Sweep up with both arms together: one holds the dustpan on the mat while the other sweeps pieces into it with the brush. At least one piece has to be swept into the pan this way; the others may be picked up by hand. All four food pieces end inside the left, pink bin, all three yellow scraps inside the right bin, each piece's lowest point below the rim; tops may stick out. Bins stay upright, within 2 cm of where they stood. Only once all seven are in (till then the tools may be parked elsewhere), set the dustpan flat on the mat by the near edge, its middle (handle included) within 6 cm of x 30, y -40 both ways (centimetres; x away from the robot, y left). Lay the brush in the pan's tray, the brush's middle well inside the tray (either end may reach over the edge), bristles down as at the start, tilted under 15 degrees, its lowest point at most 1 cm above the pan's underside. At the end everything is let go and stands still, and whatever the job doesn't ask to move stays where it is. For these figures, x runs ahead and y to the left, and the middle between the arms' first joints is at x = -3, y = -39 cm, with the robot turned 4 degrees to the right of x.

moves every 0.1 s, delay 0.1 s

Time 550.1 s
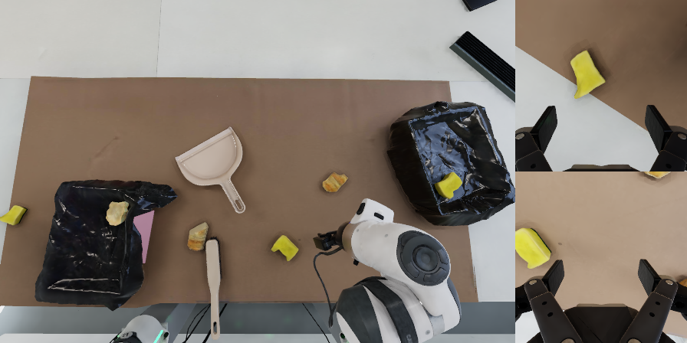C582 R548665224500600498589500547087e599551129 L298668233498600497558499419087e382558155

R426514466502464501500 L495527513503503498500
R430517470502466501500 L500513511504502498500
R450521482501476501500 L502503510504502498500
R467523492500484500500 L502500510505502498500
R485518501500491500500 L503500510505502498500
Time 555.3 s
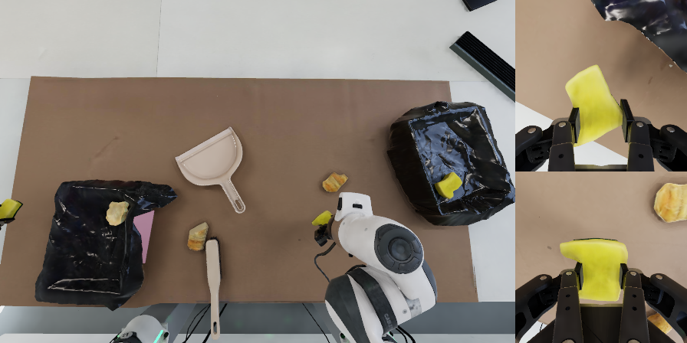C582 R562669239501600502580498560040e598551138 L338656241502600502555500416041e392554140

R569479558498509501490 L606500497498498502490
R570482561497508501490 L604499499498498503490
R571485563497508500490 L603498500499498503490
R572486565497508500490 L603498502499497503490
R573487566497508500490 L604497504500497502490
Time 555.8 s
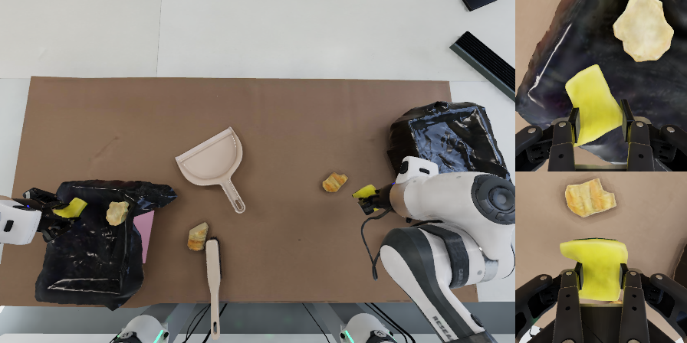C582 R593659261500600503589498545040e601553147 L385656242501600500554500416041e399553129

R574486566497508500490 L606497505500497501490
R574486567497508500490 L608497507500497500490
R574486567497508500490 L609497508500497499490
R573486568497508500490 L609497511500496499490
R571490568497508501490 L610497515499496499490
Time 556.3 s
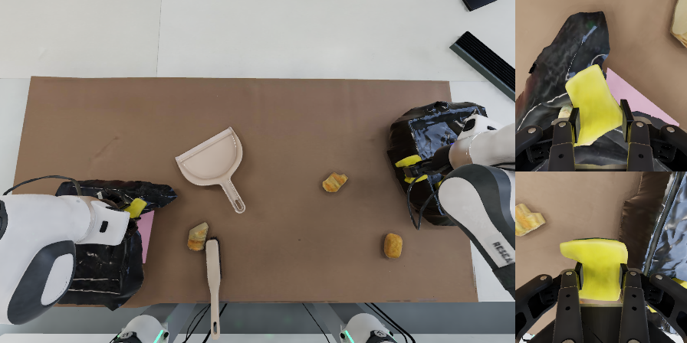C582 R619653279502600503595497532040e605557162 L422655241499600501554502416041e403553129

R568493568497508502490 L613499519499497498490
R553508558498506503490 L616501521498497498490
R540520549498504503490 L617503522497497498490
R522533536498501503490 L617503522497497498490
R510539526498499503490 L616503523497497500490
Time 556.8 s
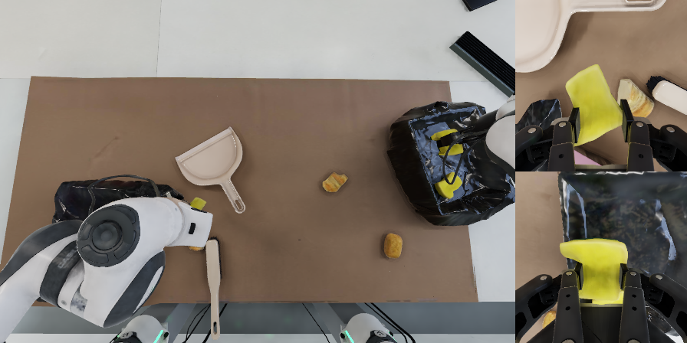C582 R642655296503600501598497521040e610567180 L465654243501600503554502416041e408554141

R501537518499498503490 L614505523497497501490
R497532515500497503490 L614506523496497502490
R496519512501497503490 L602517523496497502490
R496509510501497502490 L589529523496496502490
R496503508501497502490 L565541522497496503490
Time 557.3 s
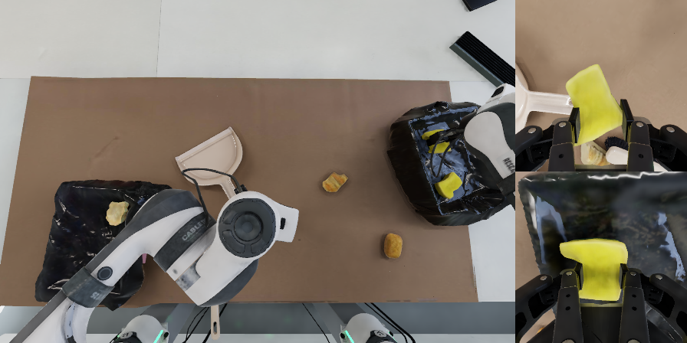C582 R644666299503600499598498520040e612572186 L506655246503600502553500415041e418561161

R495501508501497502490 L545547520497496503490
R495501508501497502490 L527550517498496504490
R495501508501497502490 L516550516499496503490
R496501507501497502490 L510551515501496503490
R498502506 L506553514501497502490
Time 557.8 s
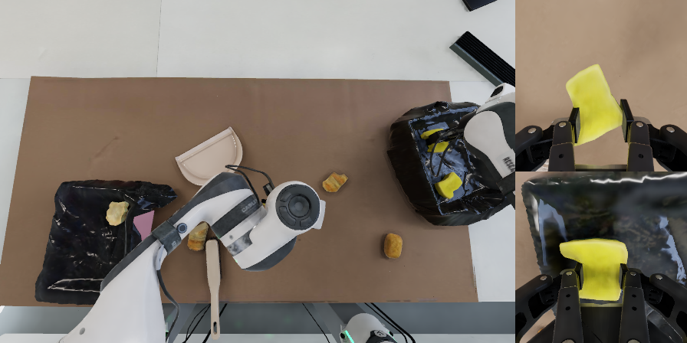C582 R643665300501600500598499522040e612573187 L518673248502600498554497416041e427572176

R499502504 L503550513502497503490
R500502503 L501548512502497503490
L500535510502496503490
L499523509502497503490
L498513509503497503490
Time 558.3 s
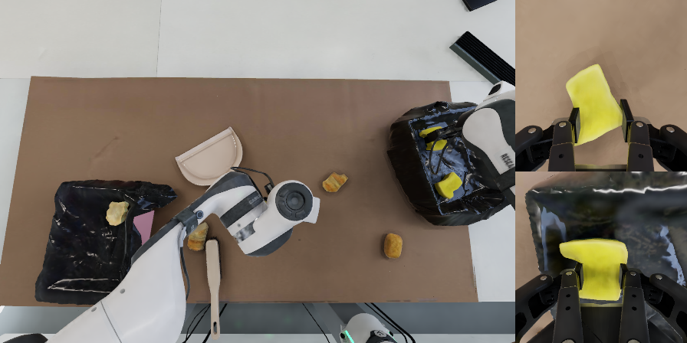C582 R642666301501600500597499523040e612574188 L519685248503600497554496416041e429576180

R500499498 L498508510503497503490
R500499498 L498508509503497503490
R499499498 L497508509503497503490
R499499498 L499507507502497502490
R499499498 L500506505
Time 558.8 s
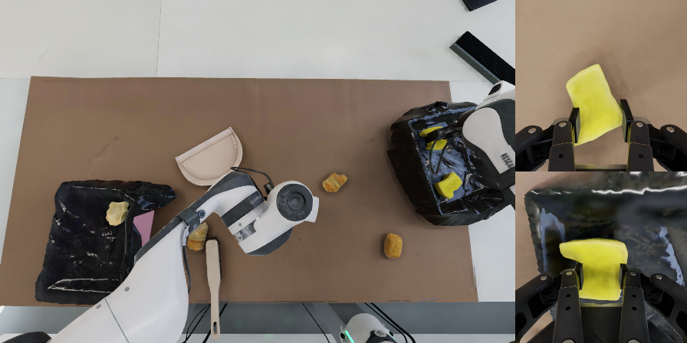C582 R643666301501600500597499523040e612574188 L518686250500600500556500417041e430577180

R499499498 L502505504
R499499498 L502503503
R499499498 L502501503
R499499498 L502499502
R499499498 L501499501
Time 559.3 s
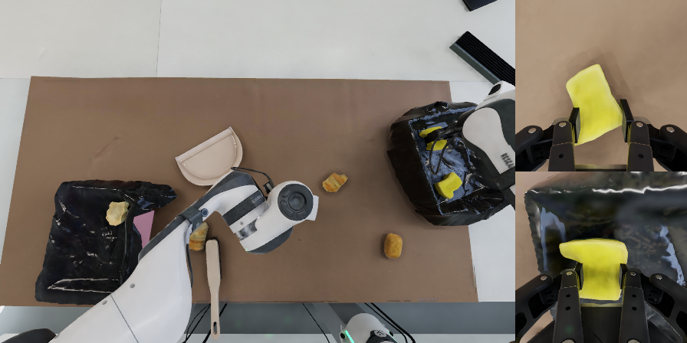C582 R643666301501600500597499523040e612574188 L518687251500600500556500417041e431578181

hold
hold
hold
hold
hold
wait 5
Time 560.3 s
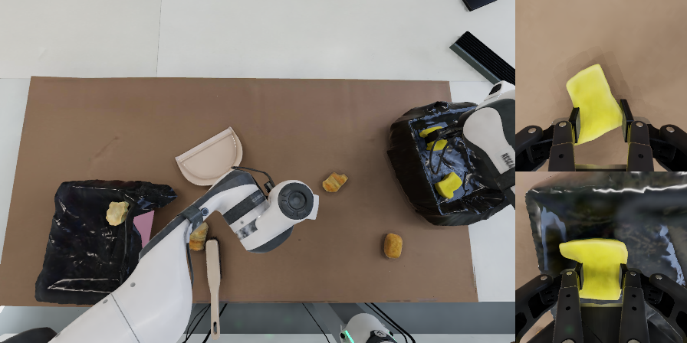C582 R643666301501600500597499523040e612574188 L519687251501600500557500417041e431578181

hold
hold
R500501499500500500518 L499499499500501501518
R500500499500500500518 L499499499500501501518
R500491499500500500518 L499490499500500501518
R499482498500500500513 L499481500500500500513
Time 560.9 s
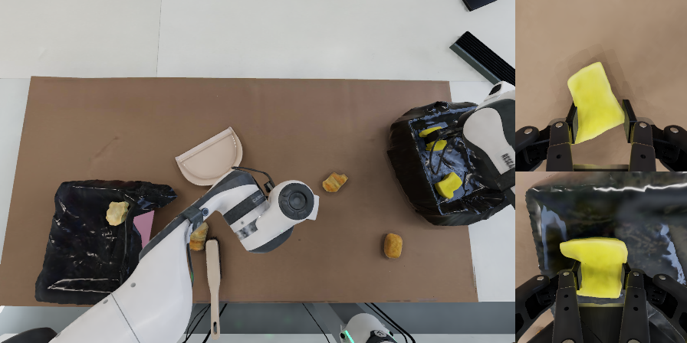C582 R642666301501600500597499523056e611573186 L518687251500600500556500417058e430577180

R494470483500502500529 L494456498500498500500
R490460468500505500527 L488434495500495500500
R482469441500509500527 L465427484499485500529
R476480419500512499515 L444428474499475499529
R472492402500514498500 L421453464499466498528
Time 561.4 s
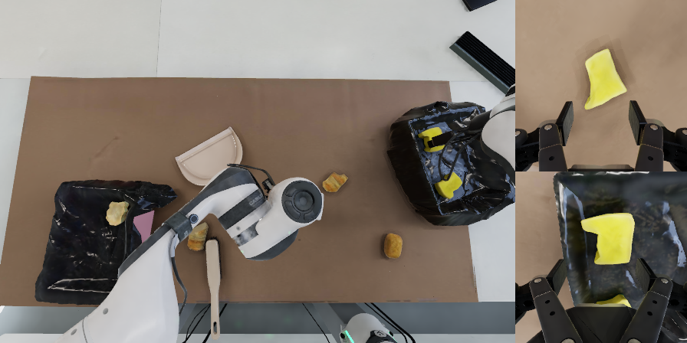C582 R636655286498600499599502516085e609563172 L511666250499600501567502426079e425569170

R472499395501515497500 L405477456499460498515
R473502393501515497500 L396497451499457499500
R474501394502515497500 L395506452500456498500
R475500397502515496500 L396509453501455498500
R476498400503514496500 L398508454502455497500
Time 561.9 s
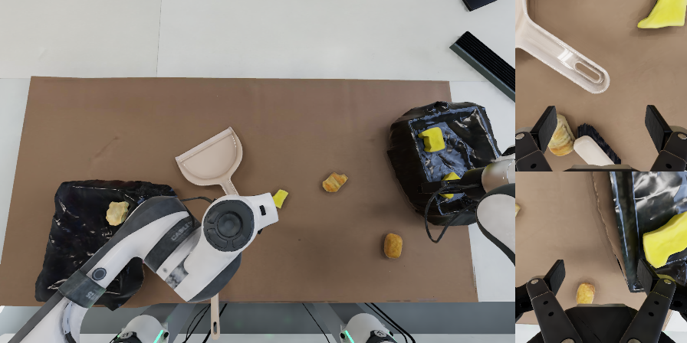C582 R625656252497600497600503499085e606553142 L480663238497600498593502464087e413557151

R476502404503514496500 L410512458503459497500
R476506407504514496500 L421518462504464497500
R483526425504512495500 L448524472504475497500
R491544443505510495500 L471528481503484496500
R500546468505507495500 L489520489502491496500
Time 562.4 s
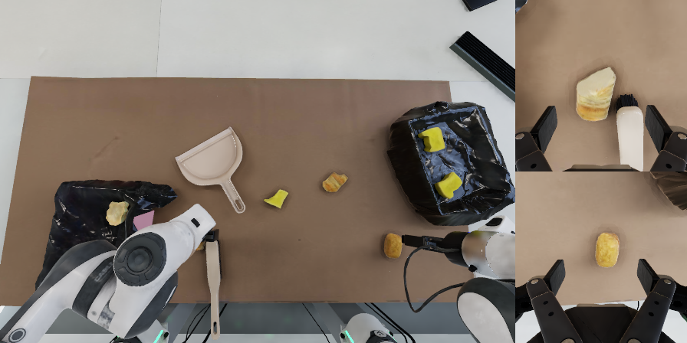C582 R614663219496600497599504485085e603553113 L453670226496600498600504502087e406553133

R507540487503505495500 L497512495502494496500
R511521500502503495500 L500504499502495496500
R512505508502502495500 L501501500502496496500
R512497512502502495500 L501501499501496496500
R512495513502502496500 L500501499501496496500
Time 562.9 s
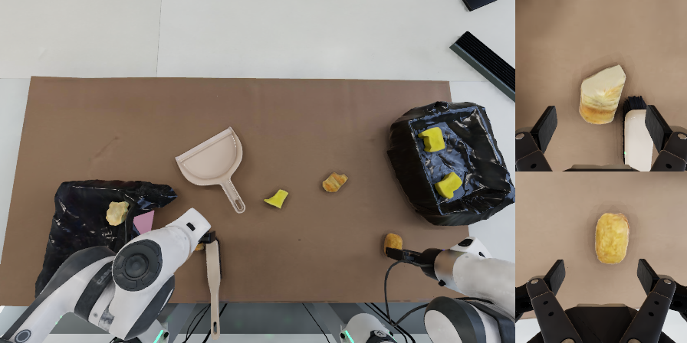C582 R612674212496600499598503483085e602554107 L453673225498600499600502505087e405553131

R512496513501502496500 L499501499501497497500
R512496512501502496500 L497500499
R510496511501502496500 L497499499
R507497509 L498497499
R504498507 L499497499
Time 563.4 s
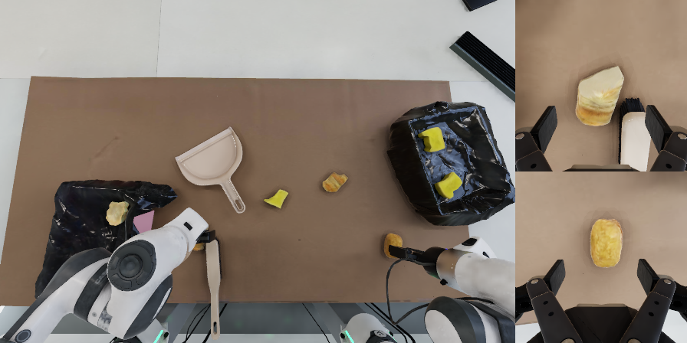C582 R615673214500600501598500481085e602554108 L453673225500600499600500507087e405553131

R502500505 L500498499
R501501502
hold
hold
hold
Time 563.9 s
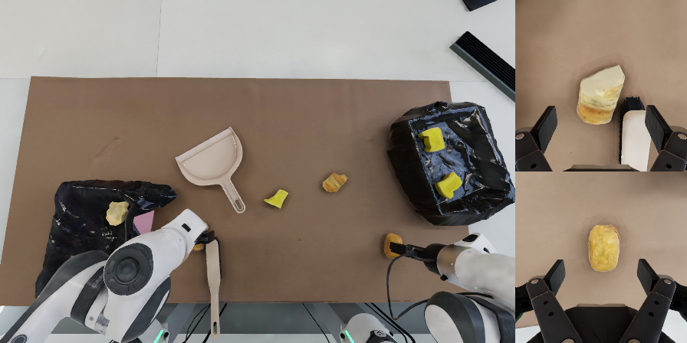C582 R615673216500600500598500481085e602553111 L452673225500600500600500508087e405553130

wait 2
R499509499 L501512500
R499520499 L501522500
R499532498 L502534500
R499542497 L503543501
R499543496 L504544502
R500540496 L504542504
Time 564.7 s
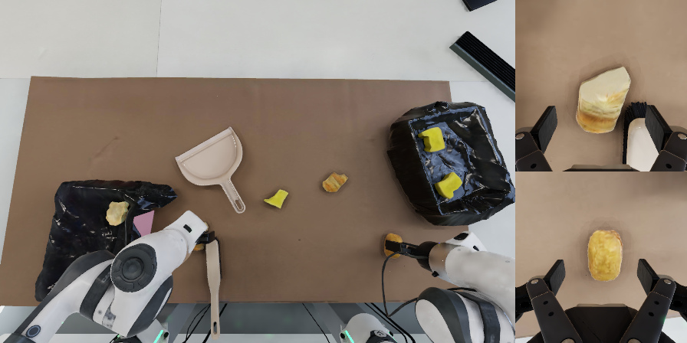C582 R615681216501600501598500481085e602552116 L452682224501600500600499508087e406553134

R500530496 L504532505
R500521497 L503523506
R500512497499500501460 L501514506500501502460
R500506497500500501460 L501508506501501503460
R500502497500500501460 L500505506501501503460
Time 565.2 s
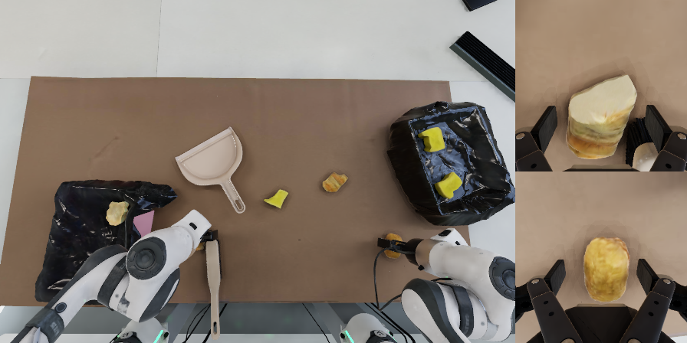C582 R615689216501600500598499481070e603551125 L452689223502600498600498508070e407553140

R500501497501500501460 L500504507501501503460
R500501497500500501460 L500504507501501502460
R500501497500500501460 L500504507501501502460
R499491497500500501460 L501494506501500502460
R498481497500500501460 L502483505501499502460
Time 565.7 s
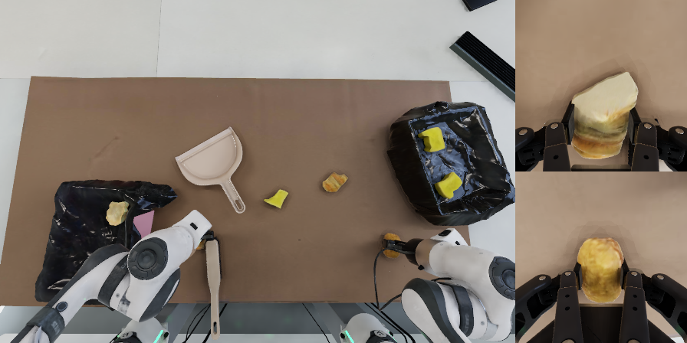C582 R616689216501600500598499481042e603551124 L452689224500600499600500506051e407553139

R483466497500499501460 L501458504
R468452497 L498435500
R439457498 L480416494499498501490
R415467497 L465406487500496500490
R399482494 L440422477500494499490
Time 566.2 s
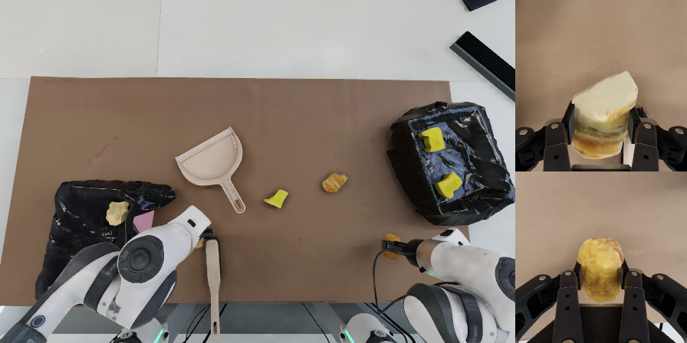C582 R604679217501600500598499482042e602552118 L450671227497600500600503508051e405553130

R395493492 L424441469500494497490
R397498492 L413467463499493496490
R399499495 L409485459499493496490
R399500499 L408495458499493496490
R397503501498501502490 L408497459500494497490
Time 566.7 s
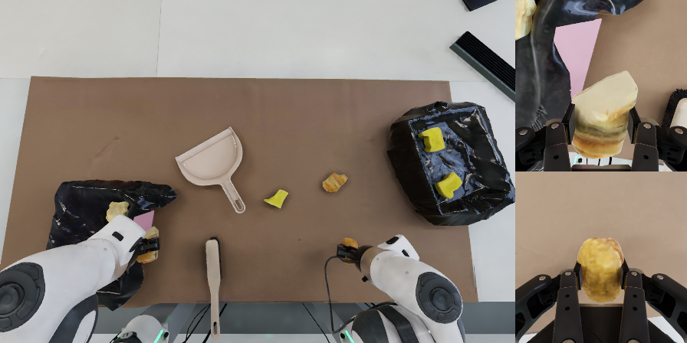C582 R568678214502600502598498482042e600552117 L418657220497600500598503521051e400556107

R411512502498501503490 L418502462500495497490
R424521502497502503490 L428507465500496497490
R449527502496502503490 L451518471
R468530502496502503490 L470527477
R482521502497501502490 L487530485
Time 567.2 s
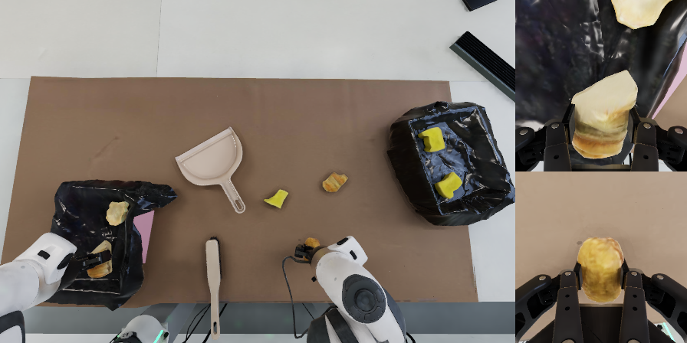C582 R544684214501600502598499482042e595551128 L390661210498600498596502530050e400560096

R489512502 L497530491502503498490
R491503502 L500521494501503498490
R493498502 L501512496501503498490
R493497502 L500506498501503498490
R494497502 L500502499501503498490
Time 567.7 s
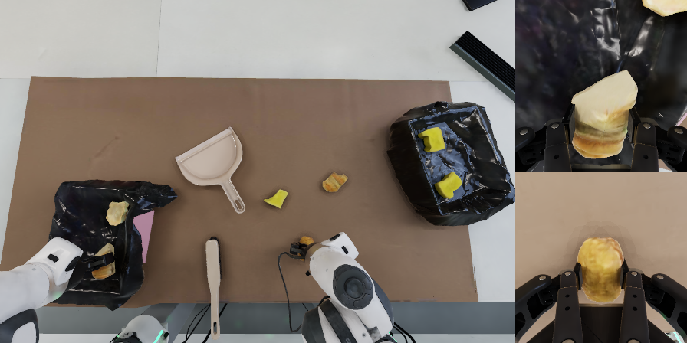C582 R543687214500600501598500482042e594551134 L389667208498600499596502529050e401560096

R494498501 L500502499500503498490
R496499500 L500502498500503498490
R498501499 L500502498
L501502499
L502501499
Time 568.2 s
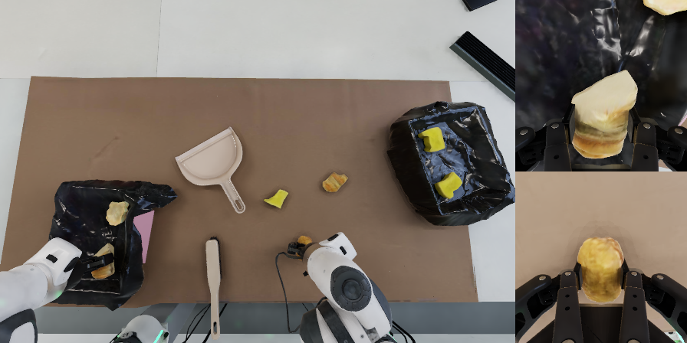C582 R541686214500600501598500481042e593551134 L389668208499600499596501528050e400560096

L502500500
L503500500
L503499500
L502499500
hold
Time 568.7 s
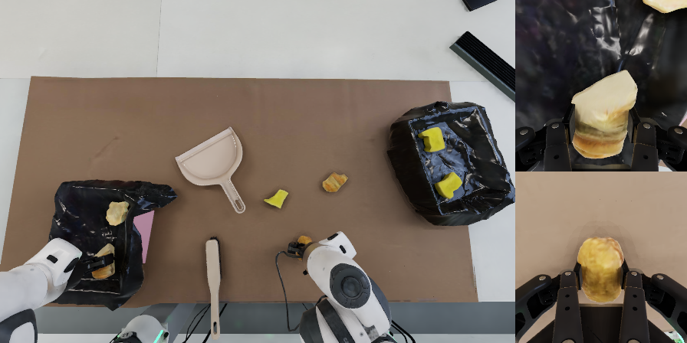C582 R541687214500600500598500481042e593551135 L389668208500600499596500526050e400560096

hold
hold
hold
R501499500500500500518 L501499500500499500518
R501499500500500500518 L501499500500499500518
R501491500500500500518 L501491500500499500518
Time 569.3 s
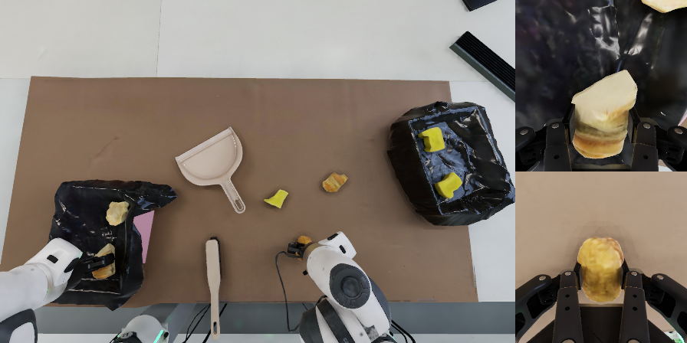C582 R541687214500600500598500481052e593551135 L389668208500600499596500527061e399560096

R500483501500500500513 L501484501500499500513
R495464509500505500529 L512467508500502500518
R492447517501510500527 L524453513500504500518
R480447537502523501527 L546453526499509500517
R470454554502534501515 L564460537499512500500
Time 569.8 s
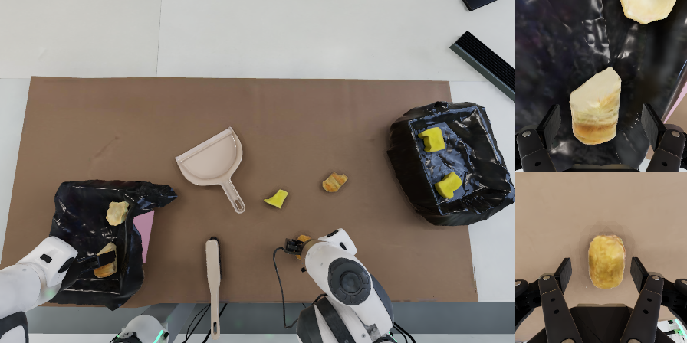C582 R538677219500600499596499472084e593552137 L393659212499600502598500522086e399560097

R462472567501541500500 L577471544498513500500
R455490576499545500500 L582482548496514500500
R453505575497542501500 L584488552494514499500
R453512571496539502500 L584490555493514499500
R465519552496527502500 L584490558493514499500
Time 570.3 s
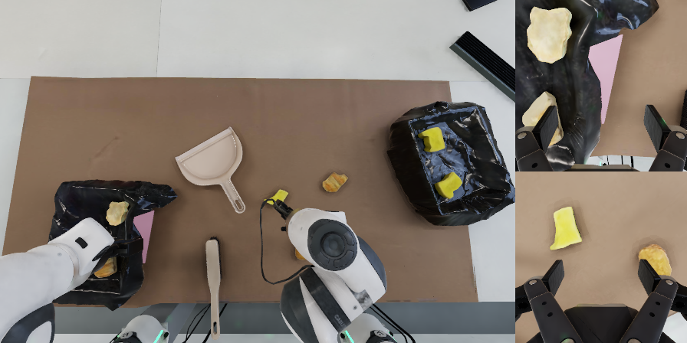C582 R525667243501600502568501427087e590554151 L419648228498600506600502501085e398556110

R476520534497517501500 L585489558494514499500
R487515517499509500500 L578491551493513498500
R493507506500504499500 L571492544493512499500
R496500501 L551501530494508499500
R497498499 L534509520494506499500
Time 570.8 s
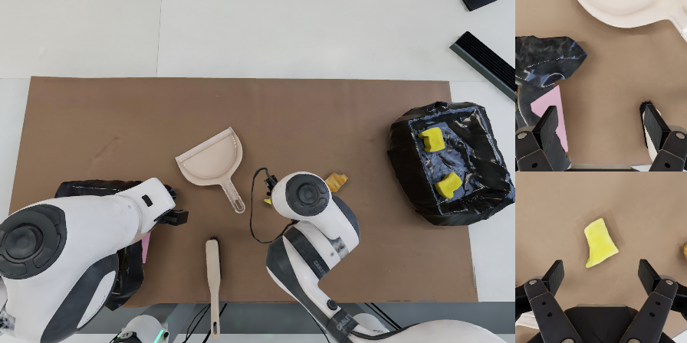C582 R520673252499600499556500417087e588560166 L445644247499600504599501484085e402553132

R498498498 L518511509495503500500
R498499497 L509508503496502500500
R498499497 L507504500497502500500
R500499498 L506501499497502500500
L506501499497502500500
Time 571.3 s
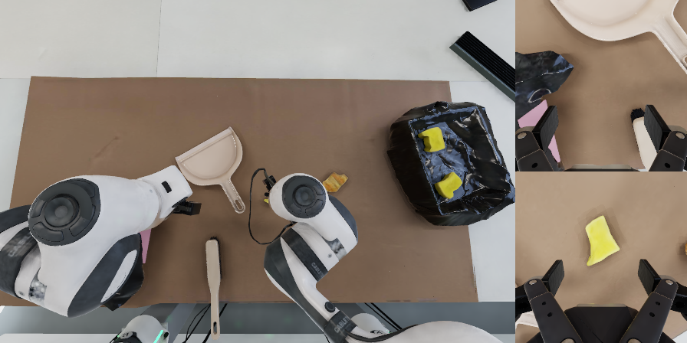C582 R518673252500600500556500417087e587560166 L448646249500600503598501483085e404553139

R502499500 L506502499497502500500
R502498500 L505502499497501500500
R501498500 L504502500
R501498499 L502502501
L501502501
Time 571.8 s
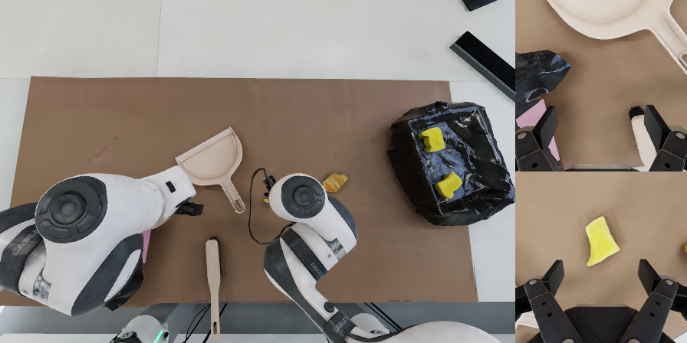C582 R519673252500600500556500417087e587560166 L450646249499600501598501481085e405553140

hold
hold
hold
L501498498
L501499498
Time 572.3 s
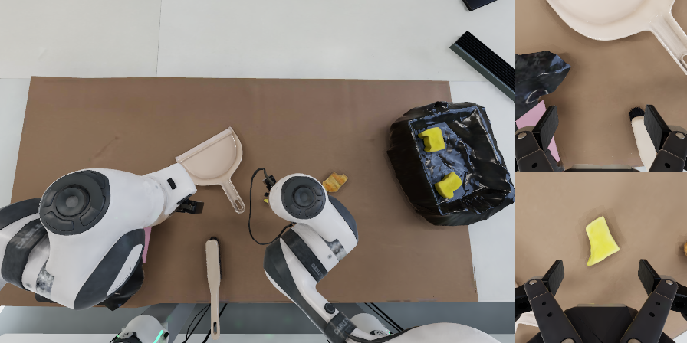C582 R519672252500600500556500417087e587560166 L450647249499600500598501482085e405553141

L500499498
L500499498
L499499498
L499499499
L499499499
L499499499
L499499499
L499499499
L499499499
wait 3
